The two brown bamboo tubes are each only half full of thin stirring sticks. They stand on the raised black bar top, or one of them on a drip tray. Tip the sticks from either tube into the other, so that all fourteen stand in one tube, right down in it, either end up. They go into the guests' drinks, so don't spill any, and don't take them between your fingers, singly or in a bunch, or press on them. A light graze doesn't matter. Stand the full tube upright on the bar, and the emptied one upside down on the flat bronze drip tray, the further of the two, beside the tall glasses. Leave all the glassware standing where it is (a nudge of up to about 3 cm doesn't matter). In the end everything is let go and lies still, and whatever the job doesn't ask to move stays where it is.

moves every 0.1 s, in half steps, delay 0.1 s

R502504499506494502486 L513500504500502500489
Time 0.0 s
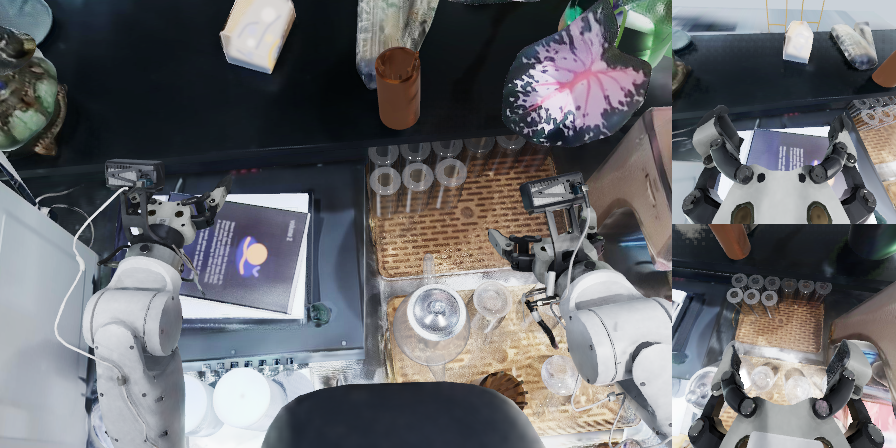C568 R556700328485558580598500519121e614703227 L433697349509528596600495493120e430720221

R507508498511490503486 L527500508500502500490
R519522487517486505491 L550500515502506501494
R525528478525482508500e510502371 L567498520502510501500
R536538459528484511500 L575500521502510501500
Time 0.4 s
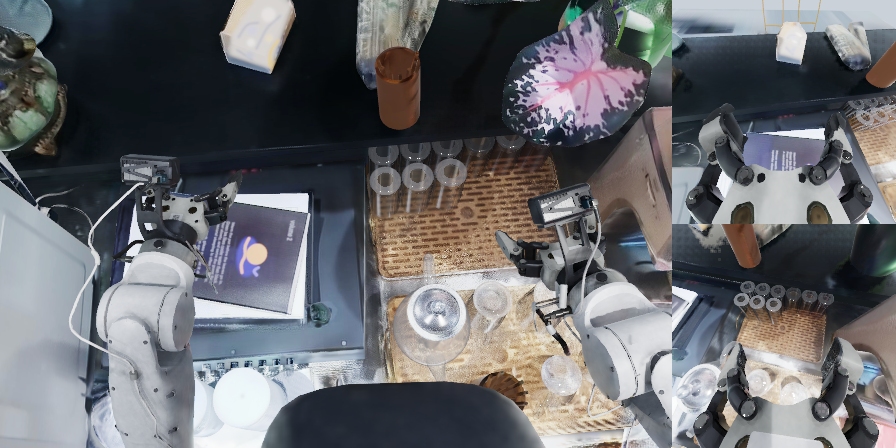C568 R557701327472543586595500531107e614704211 L441697351512527595599496489111e432720223

R542542444531488514500 L577498521502510499500
R548544425529494513500 L581500522502514499500
R554542412528498513500 L578498524504514501500
R550534402520502510500 L578498524504512501500
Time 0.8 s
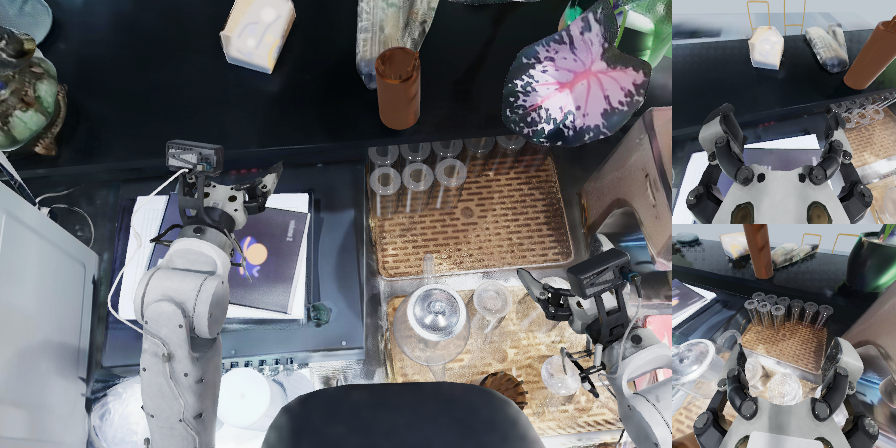C568 R564705313461515591592499540107e606701180 L457697356520525595598496481111e436719227

R549530402514506508500 L581498522502514501500
R538520401513506504500 L579498522502514501500
R535520400510506503500 L577498523504514501500
R527520397506506502500 L578500524504514501500
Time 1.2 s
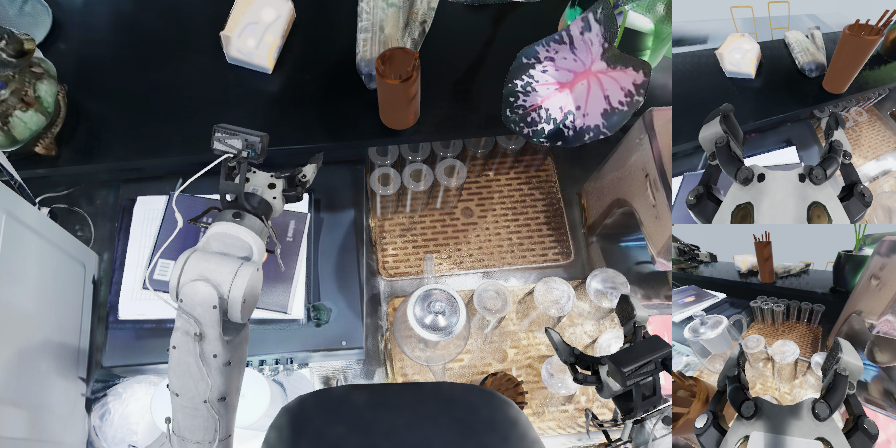C568 R573708291463501593593498537107e590688155 L474697361529523593595497470111e440717233

R521520396502506499500 L578500524502512501500
R506526397501502498500 L580498524502512501500
R497530401 L578498524504512501500
R479546410494496498500 L579498522504512501500
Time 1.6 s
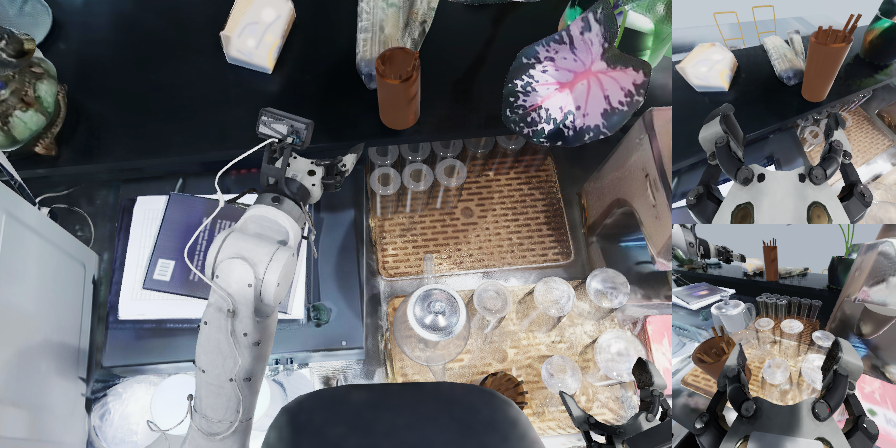C568 R573712271463500593593496536107e578676145 L490697366537521590593498463111e445715239

R463554416492494498500e437466479 L579498522502512501500
R446560436493492502500e443492489 L575498521502510501500
R441564453494492505500 L568498518502508501500
R431564473494490505500 L548500513
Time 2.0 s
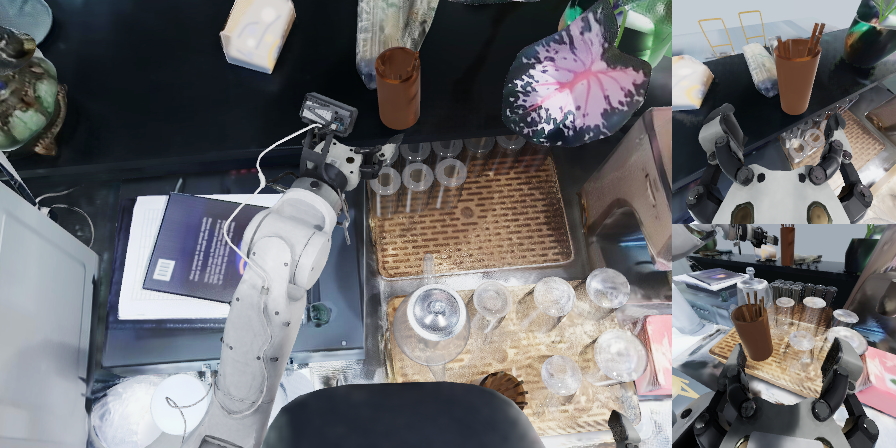C568 R563723259458503591591497542107e570672142 L502697369542520588590499457111e448712244

R429564487494490505500 L528498511e496488520
R444550500498494506500 L513498506e485492516
R458536506499496504500e486536510 L504500501
R479518506 L502500501
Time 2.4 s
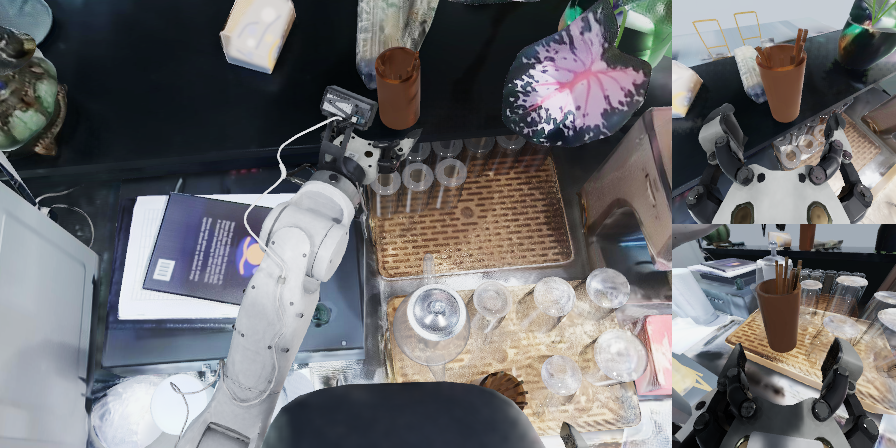C568 R551734258453504588588500547107e569677143 L506697370543520588590499457111e448710246

R494506505
hold
hold
hold
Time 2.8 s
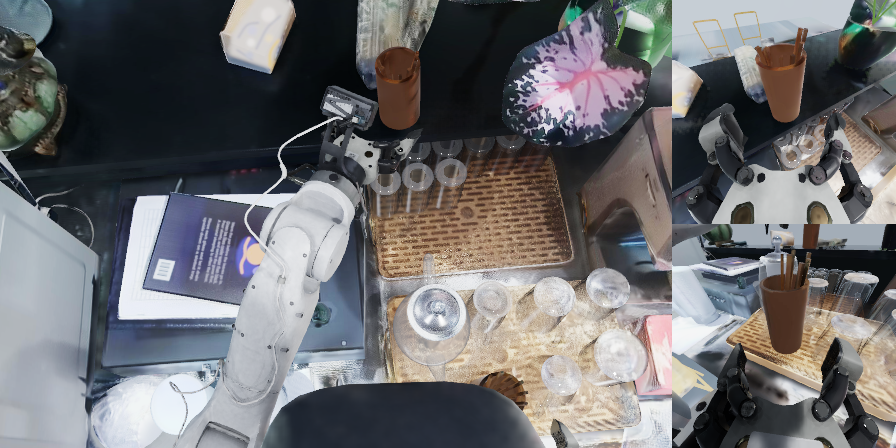C568 R550734258453504588588501547107e566678144 L506697370543520588590499457111e448710247

R495500503500508500500
R489498503500518500500
R481494513499520502479 L503502505
R477492522499520502479 L505502512502500499500
R477490535502518501487 L512504522505500497500
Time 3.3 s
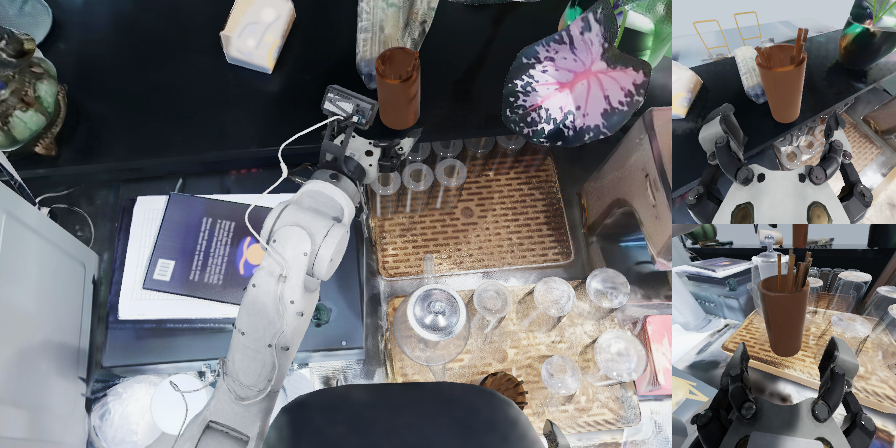C568 R547734262467505594594501533087e558678144 L507697372543519588590499457111e448709248

R478492544501518502500 L517508532507500496500e497484522
R482494547501516502500 L519510539507500496483e500478529
R484496545502514501500e493526510 L518512543509500498483
R490506541502512501500e509532511 L520512544509500497490
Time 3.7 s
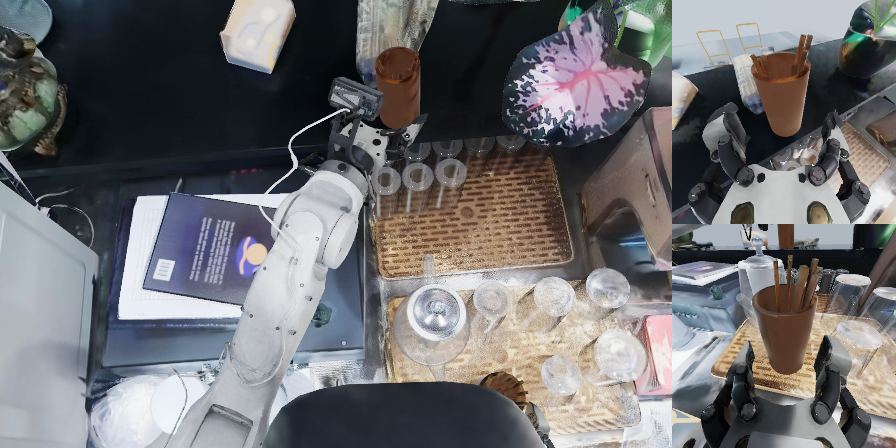C568 R544734271478504598598501522086e552682146 L510699381543511590590499457095e450704253

R488516534501510502500 L523512540509502497500
R494526521500508500493 L519512535507502498500
R497528510500506500493e514524510 L514510529505500497500
R499524502e525518506 L509504517
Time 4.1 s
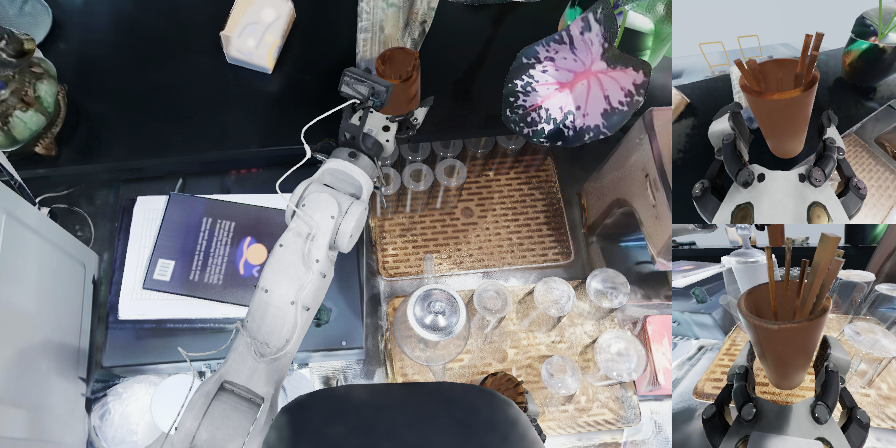C568 R544738274484504599599501516080e552687148 L514700387544505590590499456094e452700257

R494518500 L504502507
R498508501500500500460 L501498504500500500460e489494507
R500500500500502500460 L499500502500500500460e489496507
R500498500502500501460 L500500500501500502460
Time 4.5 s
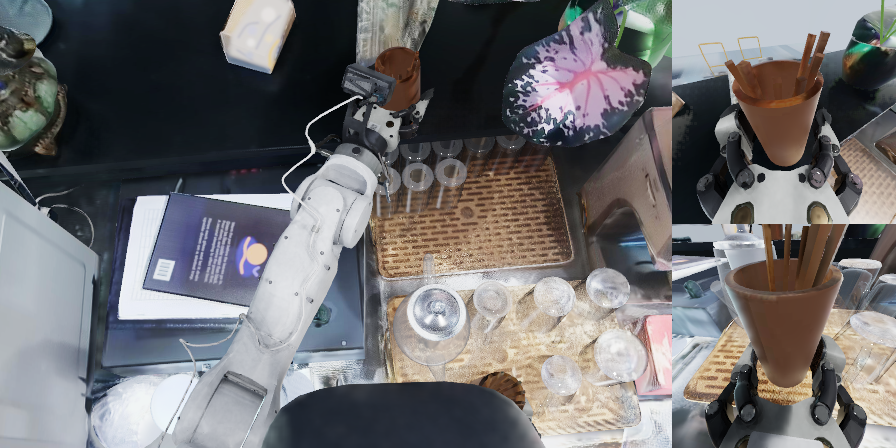C568 R543741274484505599599501516074e554689148 L515700388544505590590498456072e453698259

R500498500502500501460 L500502500500500500460
R500498500500500500460 L500502500500500500460
L498502499500500500460
hold
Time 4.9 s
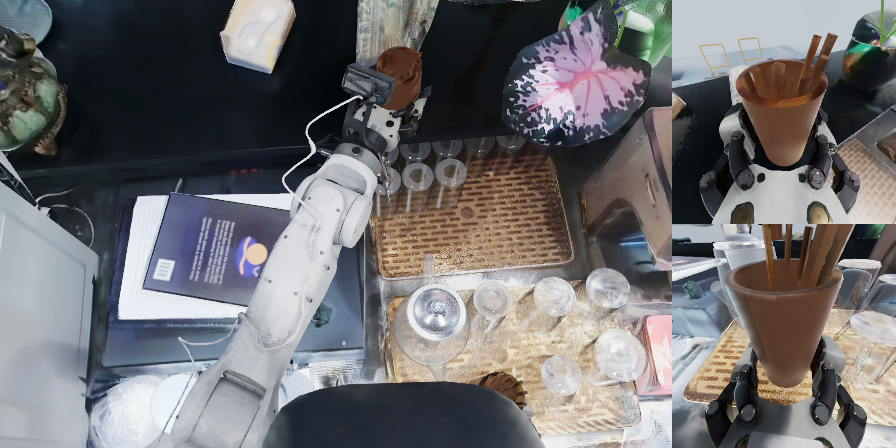C568 R543741274484505599599501516074e554688148 L515700388544505590590499456072e452698259

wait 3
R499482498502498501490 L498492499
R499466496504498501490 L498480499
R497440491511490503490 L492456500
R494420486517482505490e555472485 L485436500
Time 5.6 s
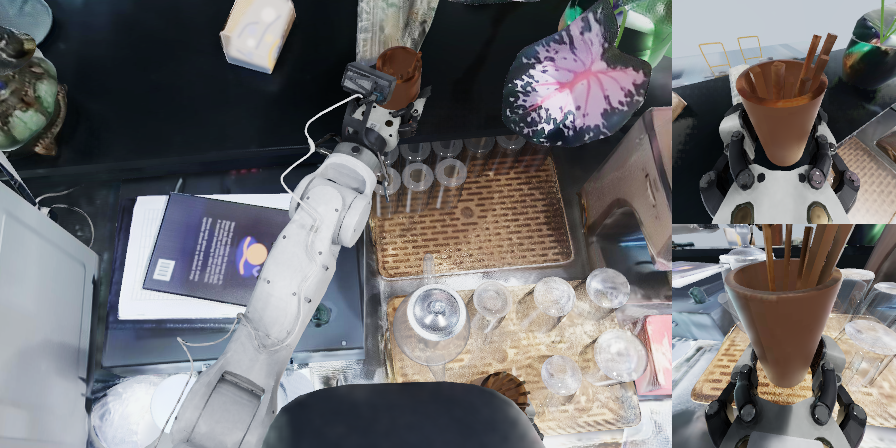C568 R542731273479498598598502521055e559686147 L514696387544507590590499456072e451698259

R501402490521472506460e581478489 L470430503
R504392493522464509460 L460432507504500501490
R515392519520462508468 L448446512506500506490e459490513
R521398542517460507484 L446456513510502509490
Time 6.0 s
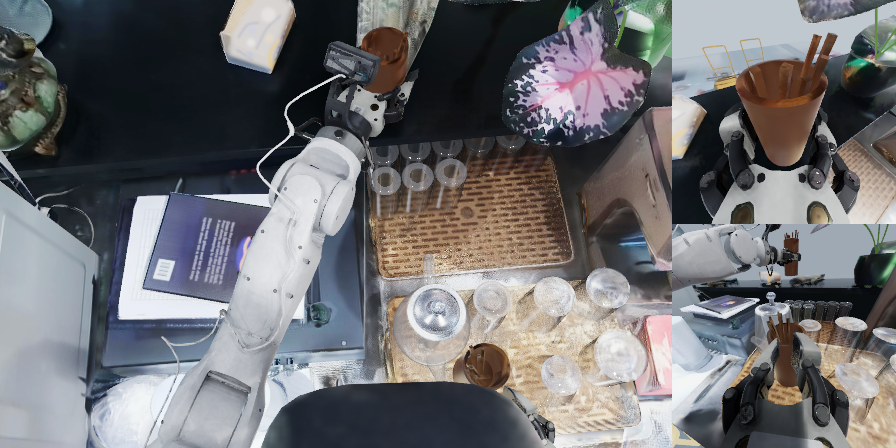C568 R543713273459484590590506542000e572686148 L506687388544506590590500456072e446697260

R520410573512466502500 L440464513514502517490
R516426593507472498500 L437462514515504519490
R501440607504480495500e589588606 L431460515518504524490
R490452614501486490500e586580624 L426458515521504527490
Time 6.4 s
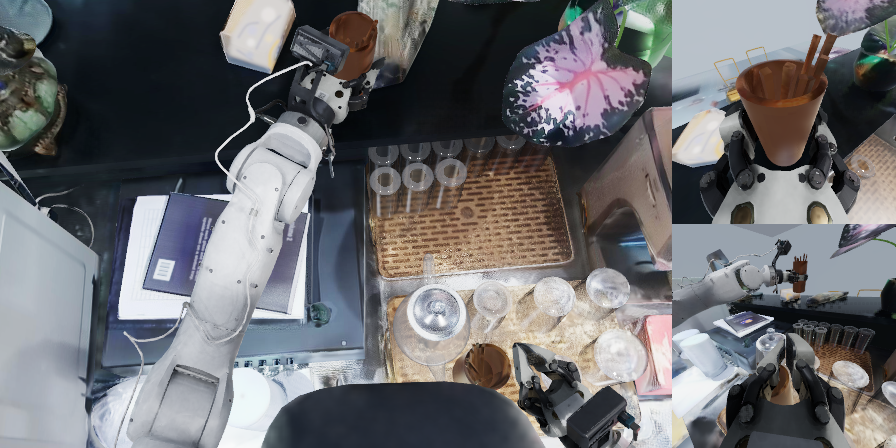C568 R546698291442481579580506560000e588699162 L493681391546504589587517454072e436695263

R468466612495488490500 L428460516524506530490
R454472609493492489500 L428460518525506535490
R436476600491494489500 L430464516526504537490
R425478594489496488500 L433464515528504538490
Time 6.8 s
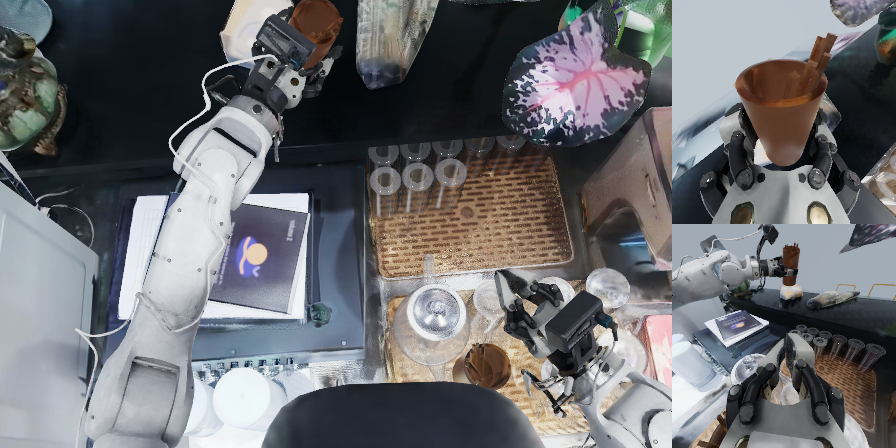C568 R537694313437492577577505563000e599712189 L478674394549499587577546456072e425689265

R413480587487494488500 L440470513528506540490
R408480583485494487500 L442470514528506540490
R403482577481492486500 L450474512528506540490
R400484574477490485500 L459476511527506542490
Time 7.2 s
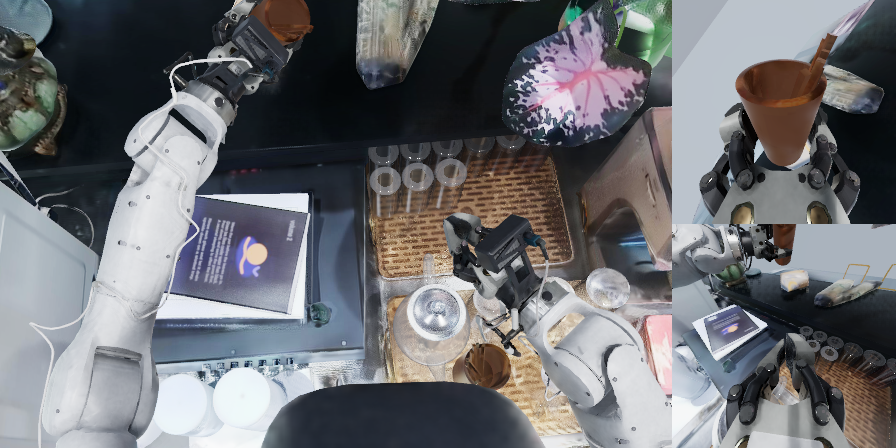C568 R517693331434513574575507566000e594717223 L466670397555497583554577467072e416681266

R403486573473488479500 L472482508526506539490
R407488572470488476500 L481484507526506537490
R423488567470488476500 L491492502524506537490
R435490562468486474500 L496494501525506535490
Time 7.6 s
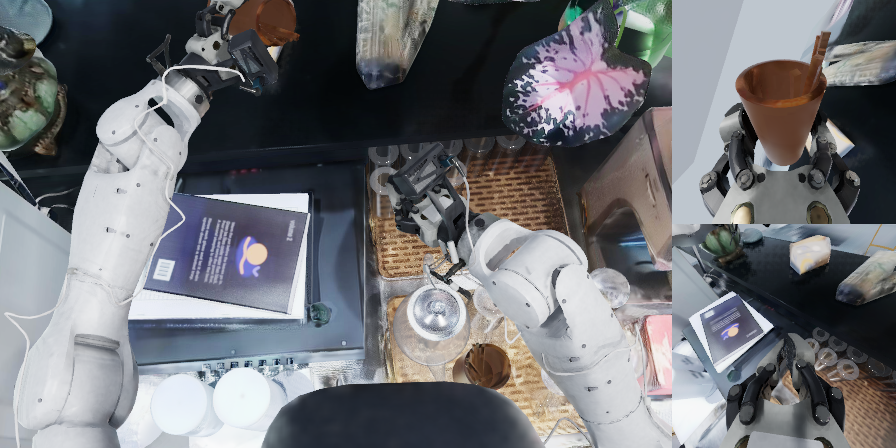C568 R501694343432538563571511570000e583712249 L462668397559498581532592479072e413675268

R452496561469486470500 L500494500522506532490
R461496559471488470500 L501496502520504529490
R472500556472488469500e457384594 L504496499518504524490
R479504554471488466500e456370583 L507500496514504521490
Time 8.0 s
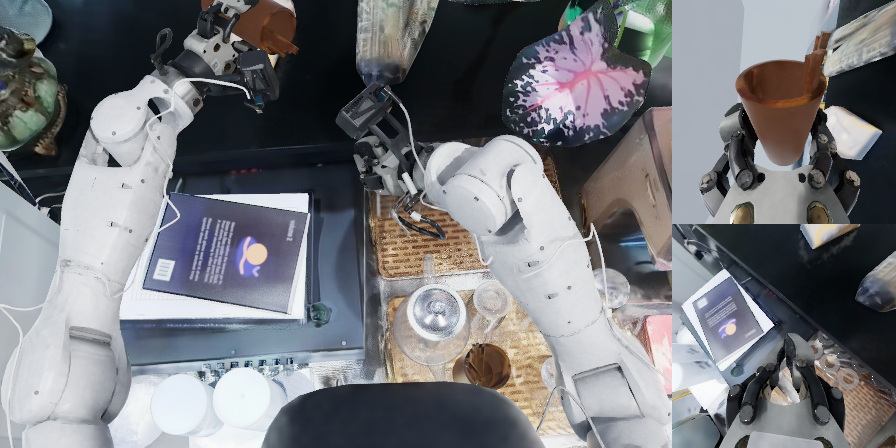C568 R492697353438565543566513574000e571694270 L462669397562499578511599492072e412672269

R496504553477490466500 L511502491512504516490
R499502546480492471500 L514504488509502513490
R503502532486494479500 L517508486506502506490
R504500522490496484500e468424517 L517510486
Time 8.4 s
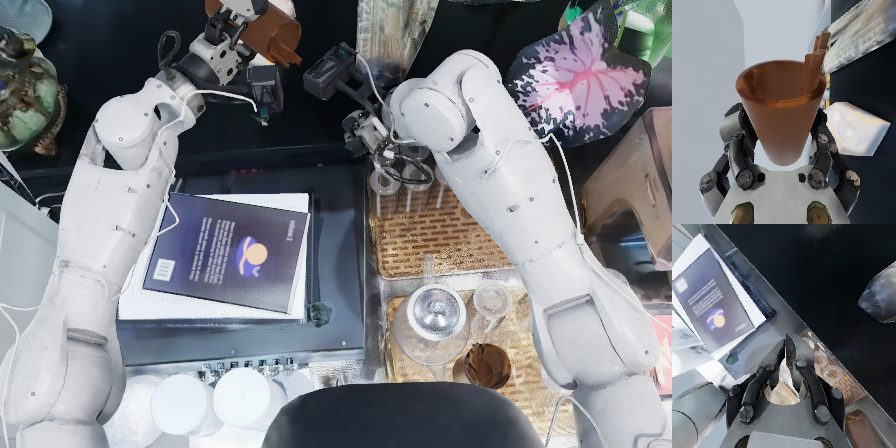C568 R491699362451583527562511577000e561673281 L465670395564500577502600499072e410672268

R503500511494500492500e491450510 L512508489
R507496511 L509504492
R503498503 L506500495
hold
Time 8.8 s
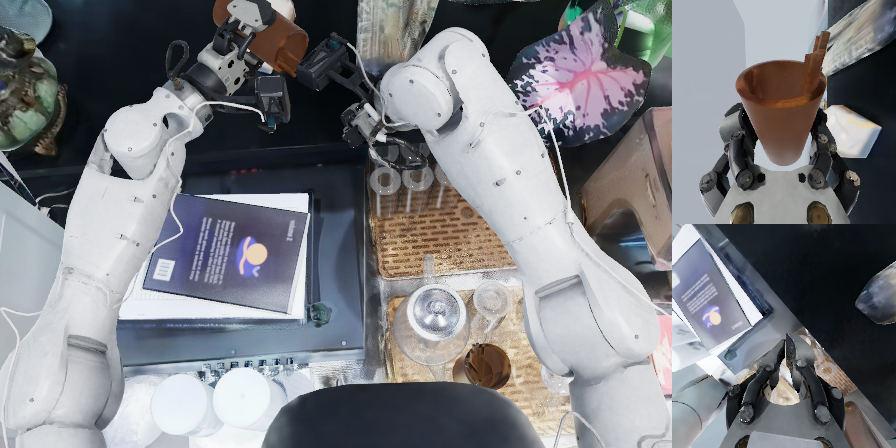C568 R491699363454585526563510577000e559668283 L466672394564500577502600499072e410674267

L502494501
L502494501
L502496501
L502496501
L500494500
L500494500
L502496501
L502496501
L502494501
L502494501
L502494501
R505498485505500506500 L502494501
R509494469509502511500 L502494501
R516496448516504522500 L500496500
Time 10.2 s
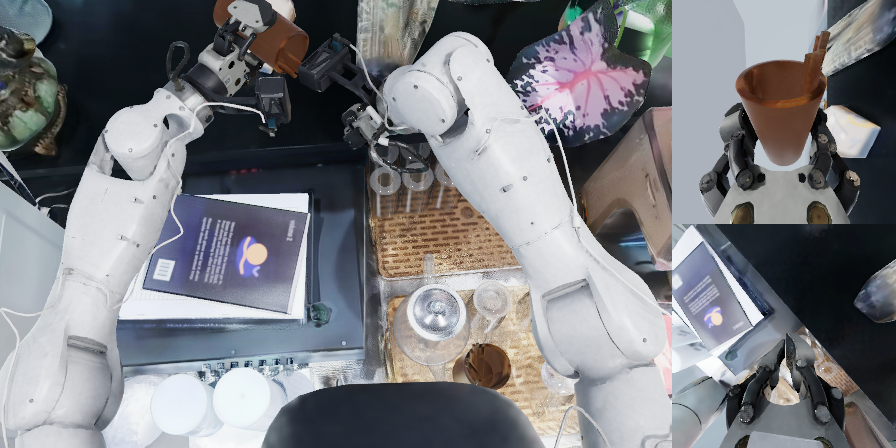C568 R493697359449580532564510576000e570675279 L466672394564500577502600499072e410674267

R518492434522506530500e625582454
R534494423527506533540e638580431
R548498418532504533540
R555500414529502534540
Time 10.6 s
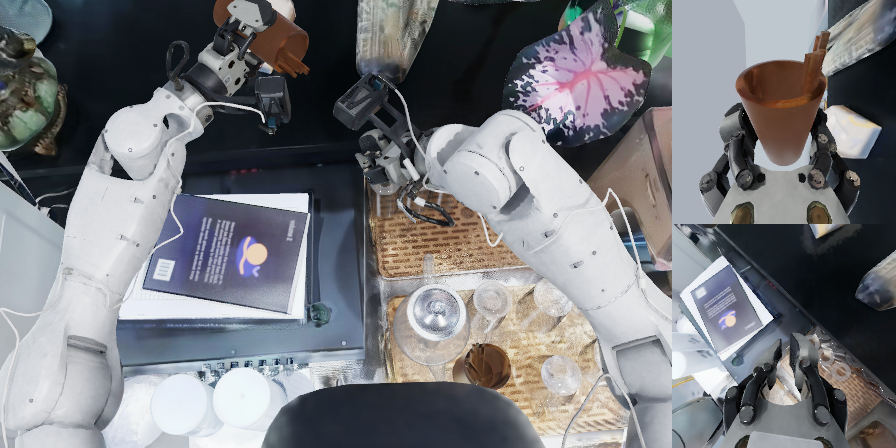C568 R499693345433556549564511576036e593689264 L466672394564500577502600499072e410674267

R564500413529504534540
R577500411527504535540
R583504406525504535532
R589508408524506532516
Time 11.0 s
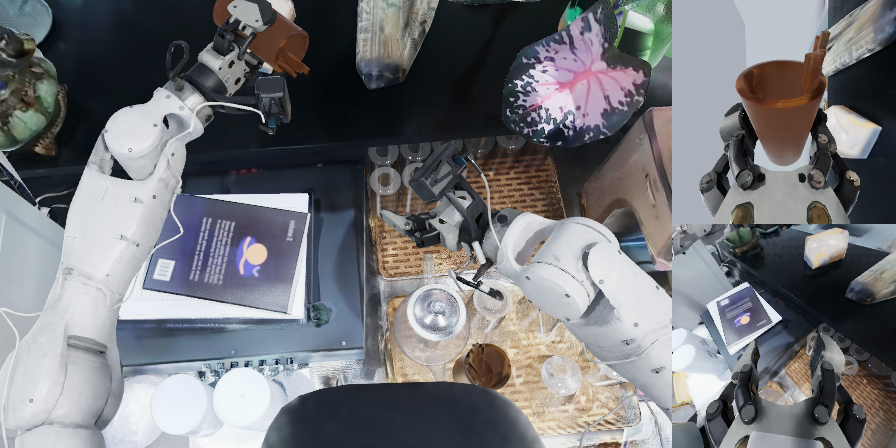C568 R513690331424527560564512576083e613694240 L466672394564500577502600499072e410674267

R586510403520504529505
R583516400515502526500
R577522398514502523500e554390378
R573528390512504522500e503470346
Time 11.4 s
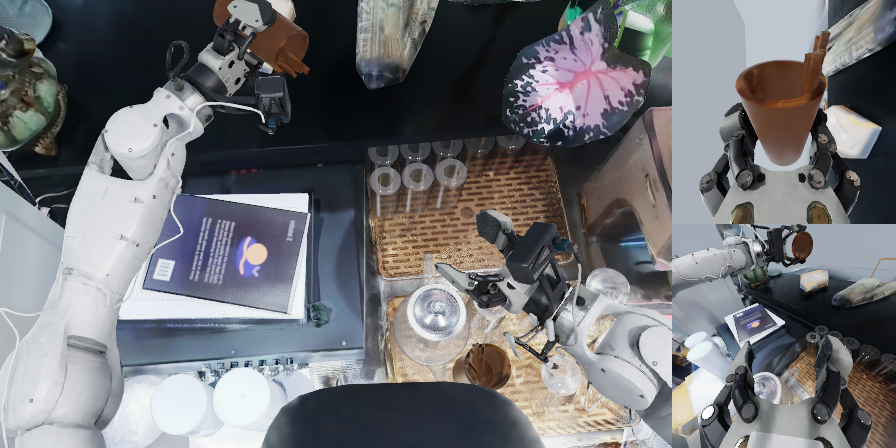C568 R529689314423502564564513576087e627683210 L466672394564500577502600499072e410674267

R579524376515508527500e460520302
R589530364513514525500e430520270
R595540359509520519500e407494269
R574550372501526511500e396462305
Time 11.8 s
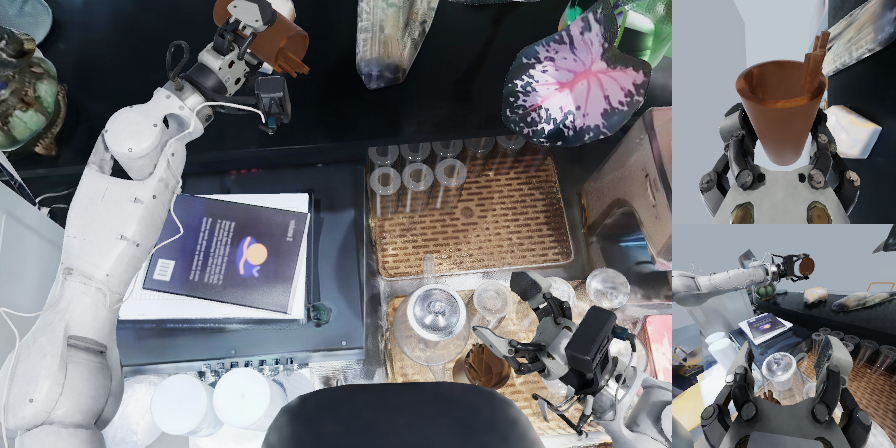C568 R542692290427482566565514575087e619681181 L466672394564500577502600499072e410674267

R551552388500528506500
R526562399498534499500
R511580407492542493500
R496588430487544488500e380464422
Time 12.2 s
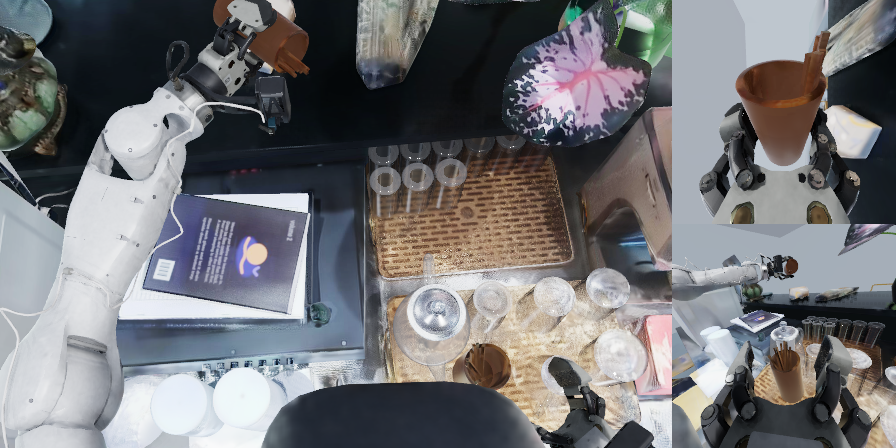C568 R549704269446482582581512557087e598674153 L466672394564500577502600499072e410674267

R488596450484542483500e385484444
R484594478482540482500
R481594494480536483500
R483572509485526487500
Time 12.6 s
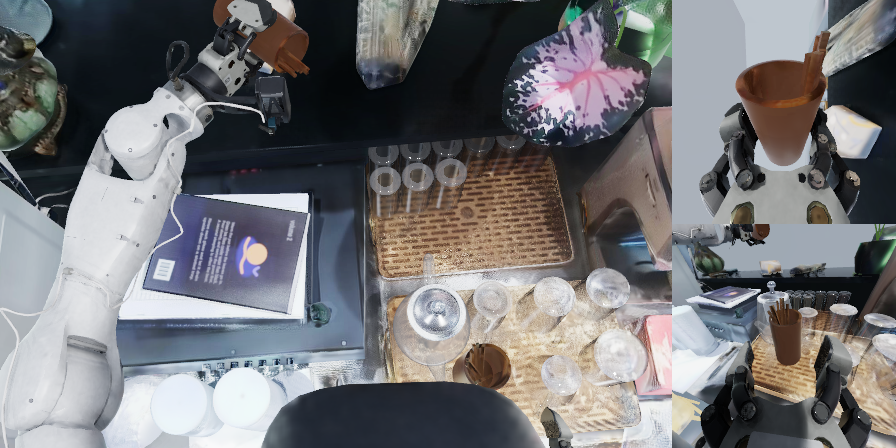C568 R546724263470499595595503530087e579672144 L466672394564500577502600499072e410674267

R484554518490518491500
R492526514497508497500
R496508505
hold
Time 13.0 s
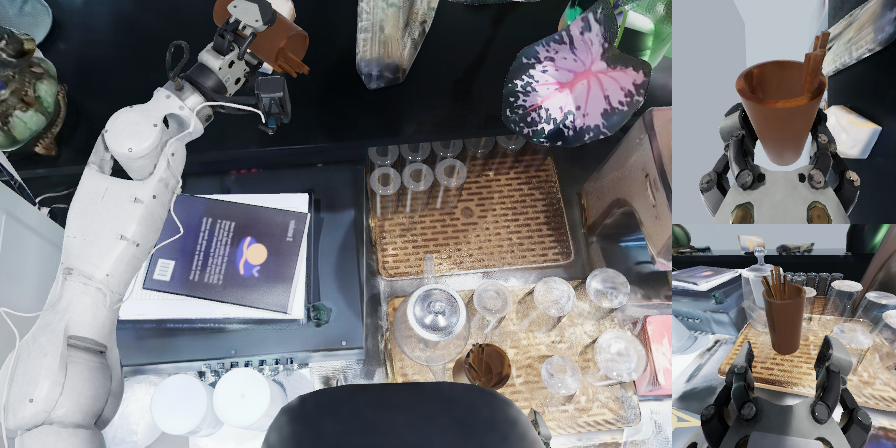C568 R544730265477504597597501523087e572676143 L466672394564500577502600499072e410674267

hold
hold
R497500510498502499500
R494500519
R490500533502504501500
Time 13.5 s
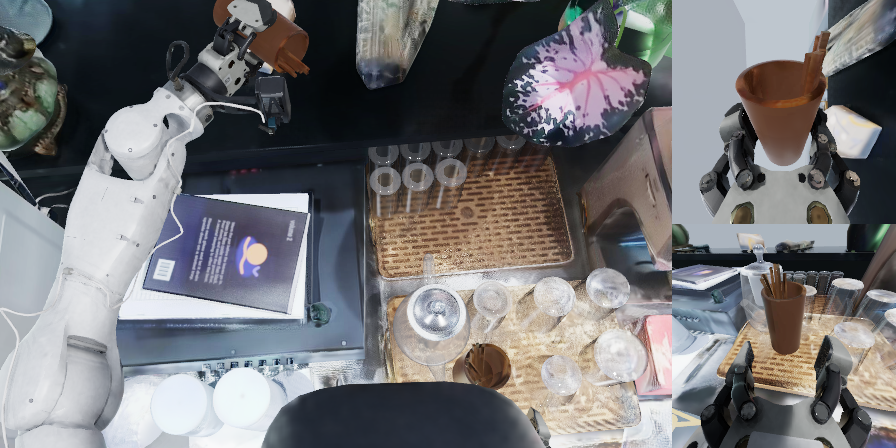C568 R544731267478505597598502522087e571679144 L466672394564500577502600499072e410674267

R490504541
R487514548502504499500
R486520552504504499500
R489524551504504501492
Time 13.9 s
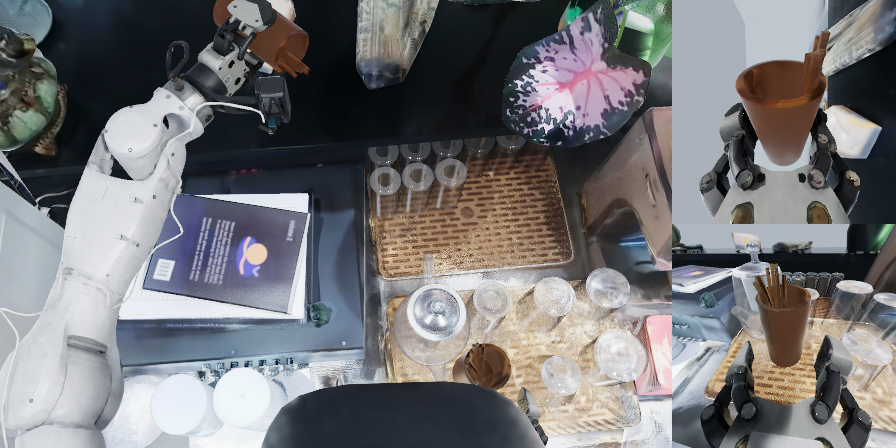C568 R541733276480503598598501520087e568688148 L466672394564500577502600499072e410674267

R489528549504502501492
R492526541504502501495e498552533
R491524535e503544530
R494518521
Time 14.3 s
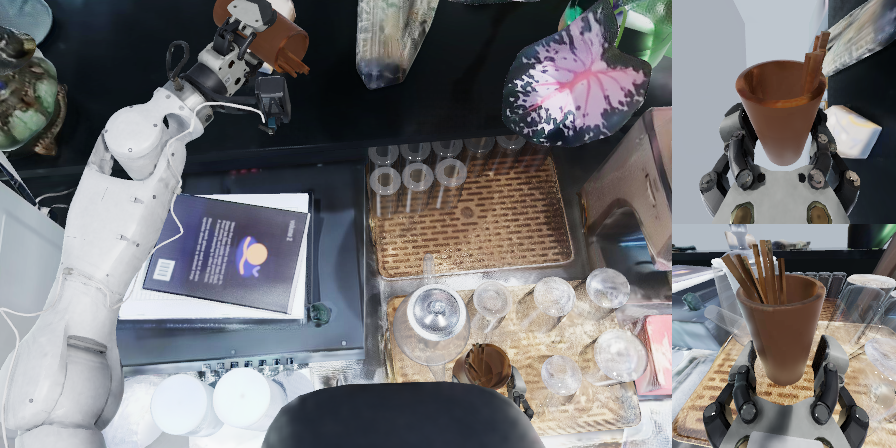C568 R540739284482501598598501518080e566697153 L466672394564500577502600499072e410674267

R497514510502498501500
R499508504502498501460
R499502502500500500460
R500500500500500500460
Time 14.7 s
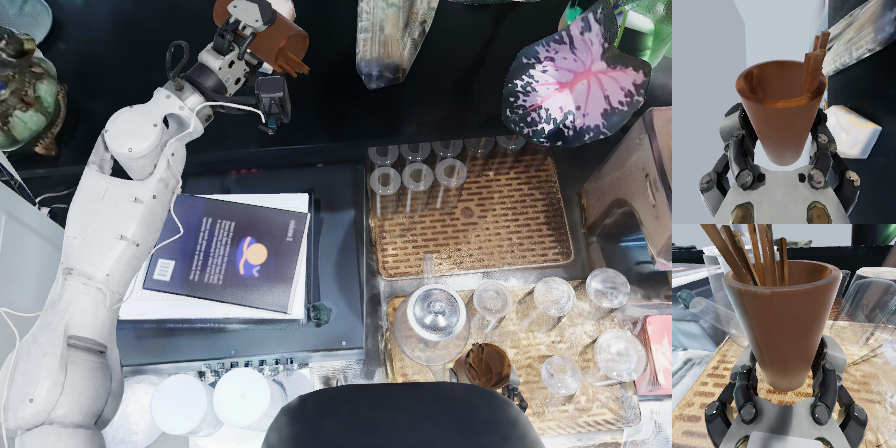C568 R539741285481500598598502519076e567700155 L466672394564500577502600499072e410674267

R500500500500500500460
R500500500500500500460
hold
hold
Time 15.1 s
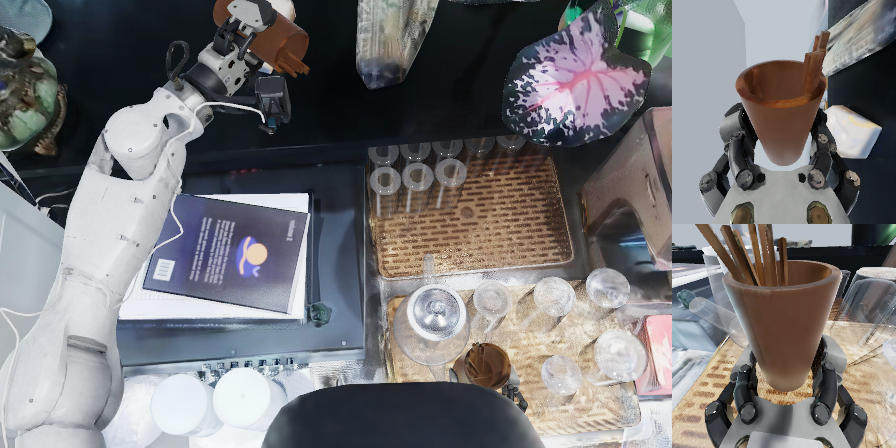C568 R539740285481500598598502519076e567699155 L466672394564500577502600499072e410674267

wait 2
R501486496
R502474492
R503450478507498504490
R504436468510496507490
R507428462512492510490
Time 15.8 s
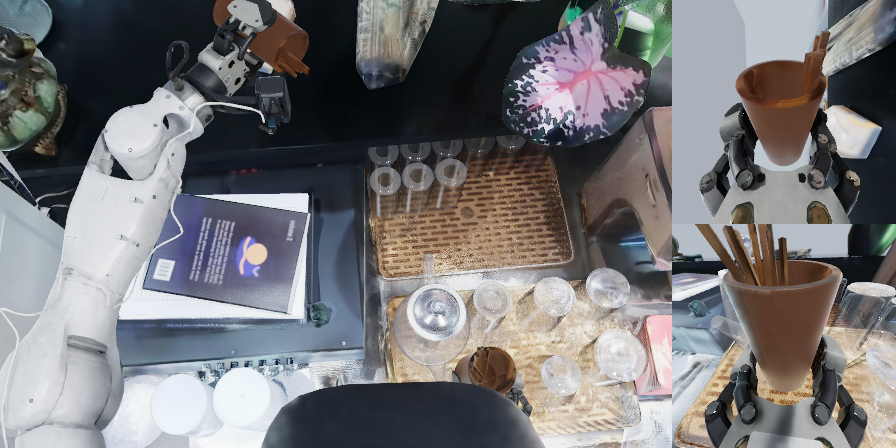C568 R540730281479494598598505521076e570694152 L466672394564500577502600499072e410674267

R510422461513488512490
R511432472511486512490e550458486
R512442483510486509490e550470494
R505468491505492504490
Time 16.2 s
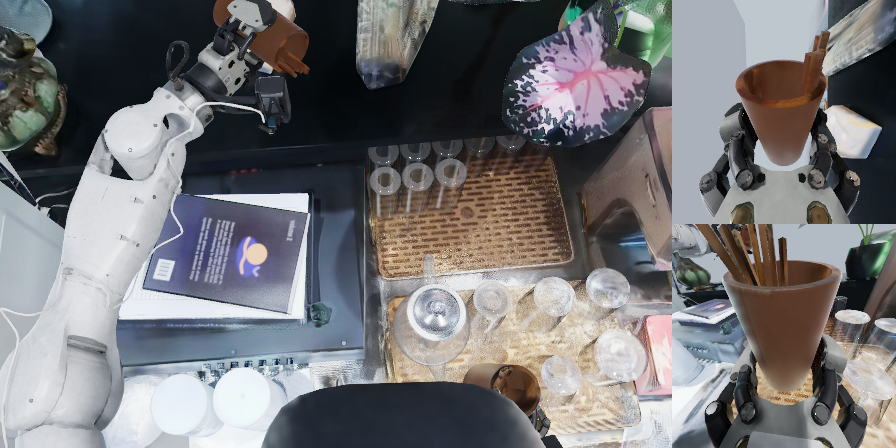C568 R542718276472485595595511530076e575688149 L466672394564500577502600499072e410674267

R503490497
hold
hold
hold
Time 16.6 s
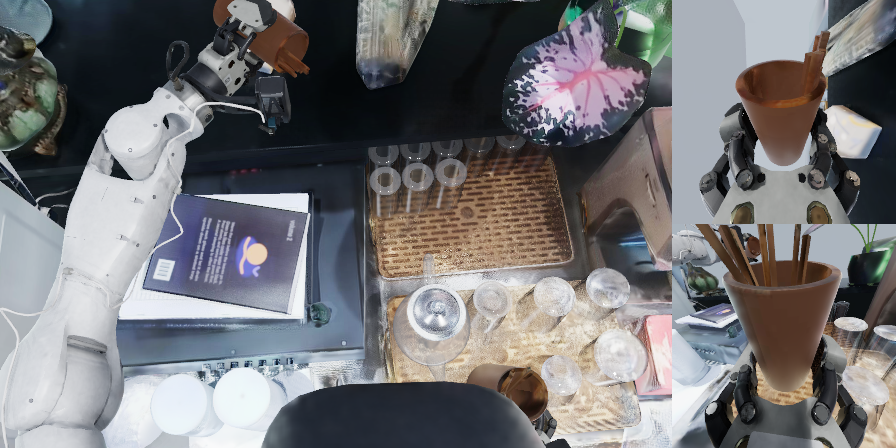C568 R542717276471485595595510530076e578686149 L466672394564500577502600499072e410674267

hold
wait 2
R504480501503494503490
R507462504506488506490
R512438529508478507490
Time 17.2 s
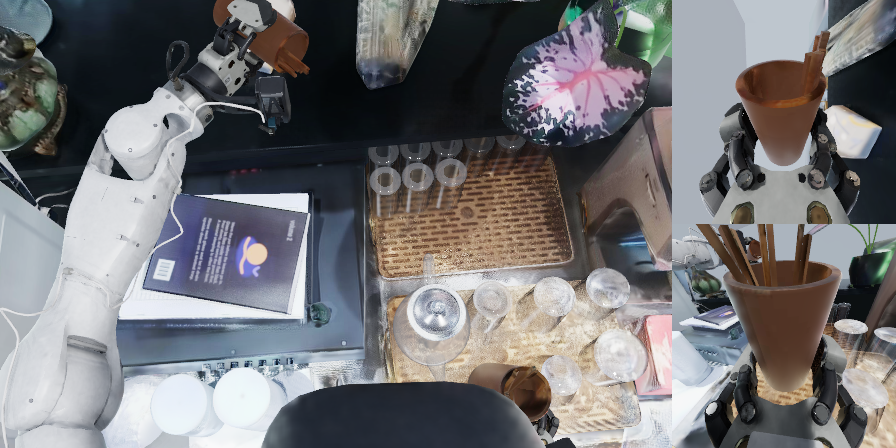C568 R543712277466482592592514537076e583688151 L466672394564500577502600499072e410674267

R516424551508472509490
R512424583507472504490
R504438604504474499490
R494446615504478495490
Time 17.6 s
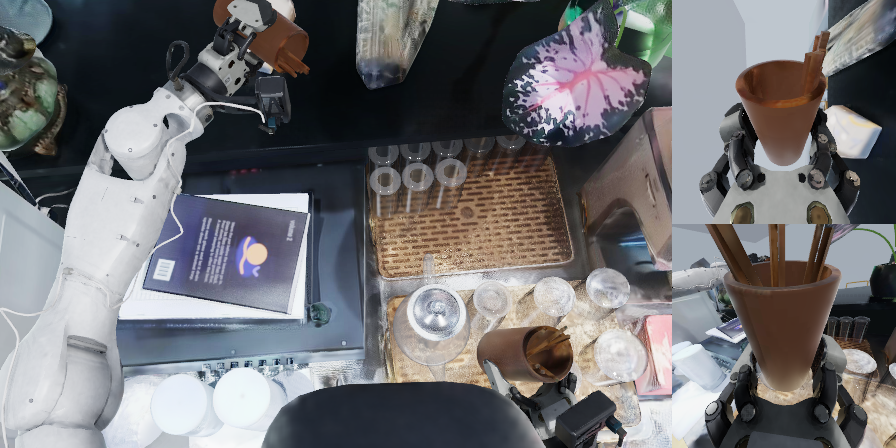C568 R544700294449480584583517554075e594698165 L466672394564500577502600499072e410674267

R485456619500484492490
R470464618495488490490
R456470616493490489490
R438472607488494486490
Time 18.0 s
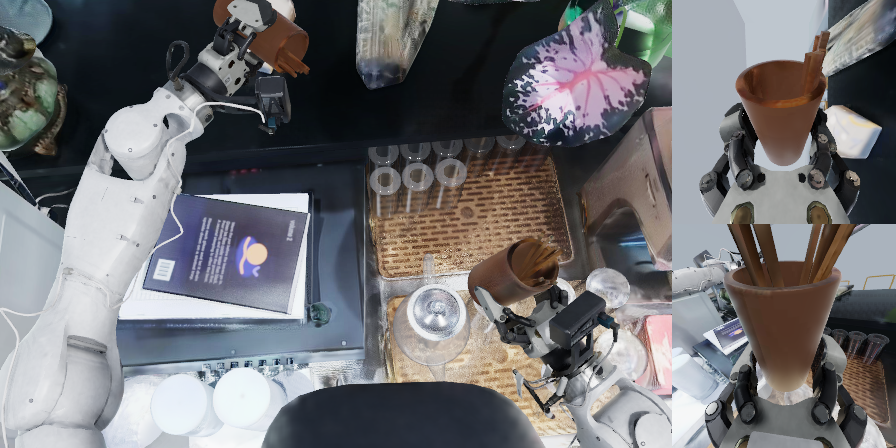C568 R539696315442489581579516559075e600710189 L466672394564500577502600499072e410674267

R426478601482496484490
R410476583476492482490
R403480577471494479490
R403478565470490476490
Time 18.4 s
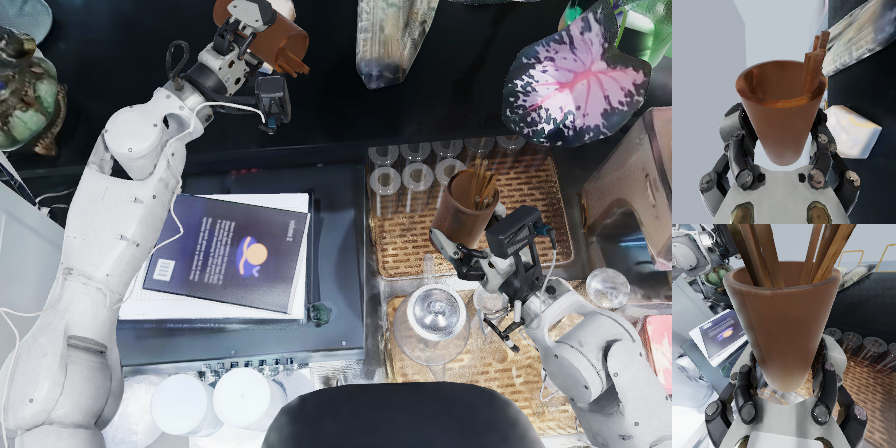C568 R523696333441515579580517557075e598716220 L466672394564500577502600499072e410674267

R410480556468486476490
R423482554470486474490
R432486552470484474490
R442490553471482472490
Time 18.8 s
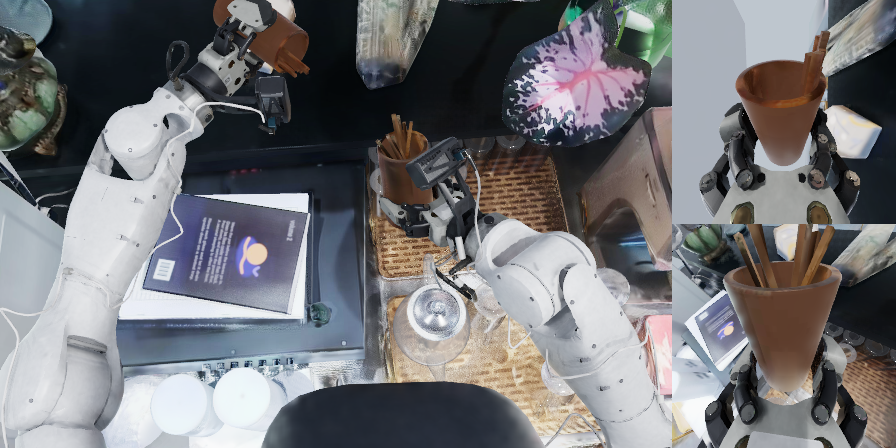C568 R507697343439546564577517561075e587709250 L466672394564500577502600499072e410674267

R450492556473482471490
R456494556474480469490e453392607
R460496557474478467490e452378596
R473496563481480467490
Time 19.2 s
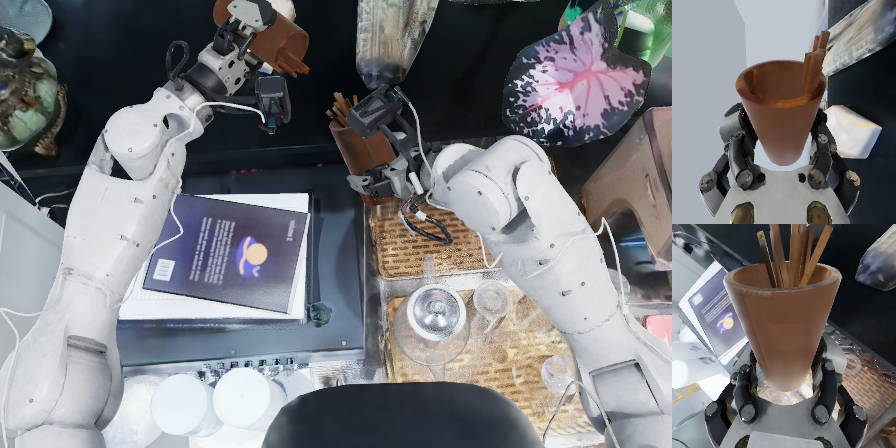C568 R497699353444571542570514570075e575691271 L466672394564500577502600499072e410674267

R475496561482480469490
R479498550486484477490
R481494542491490483490e436400526
R491496524495496490490e467436513
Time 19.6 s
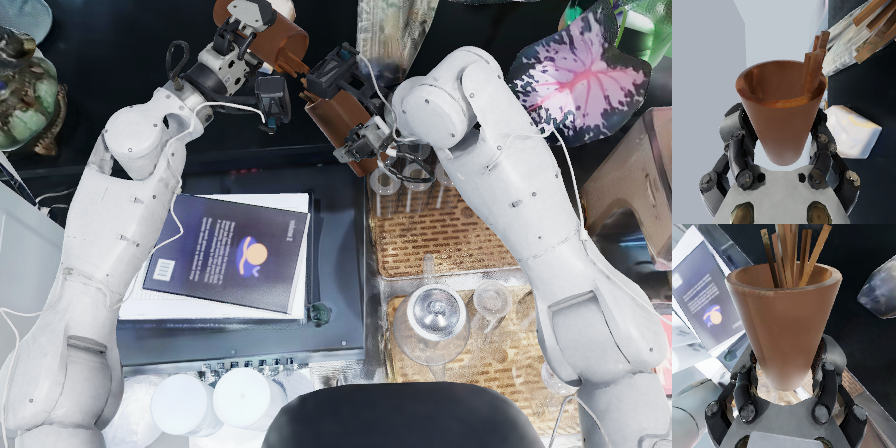C568 R491700362452584526562512578075e563673281 L466672394564500577502600499072e410674267

R502494513
R503496505
hold
hold
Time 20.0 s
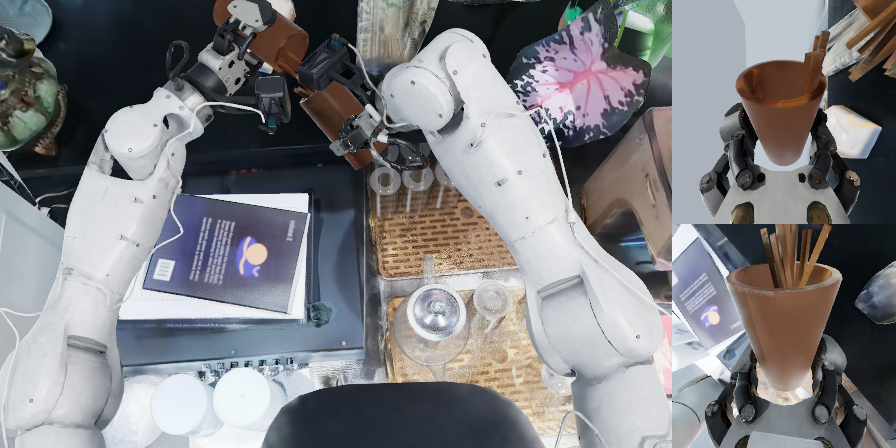C568 R492699363454585526563510577075e559667283 L466672394564500577502600499072e410674267

hold
hold
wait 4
R502500499499500498490 L507502498505498506490
R504498495495500494490 L511506497507498511490
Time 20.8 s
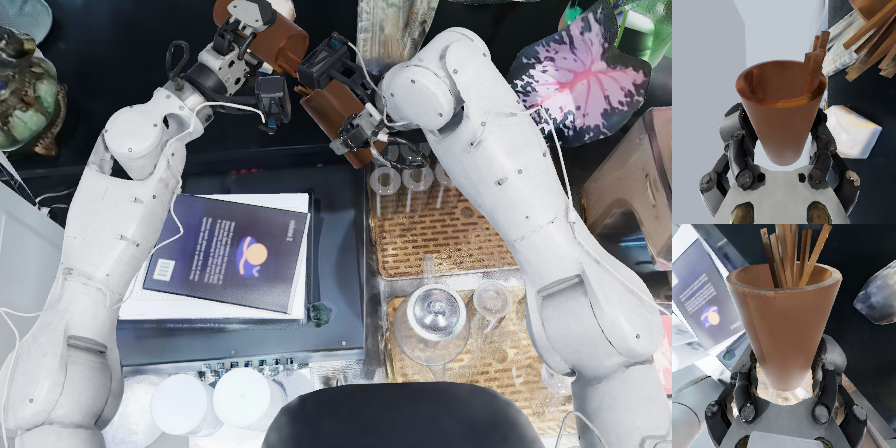C568 R492699364455585526563510577075e558666283 L467671394563499577499600501072e409674267

R504498495495498494490 L520512489510500514490
R501496496495498494490 L522514484512500514490
R501500498498500499490e510482503 L522512482510500514490
R498500501503500503490e522492503 L520510483509502511490
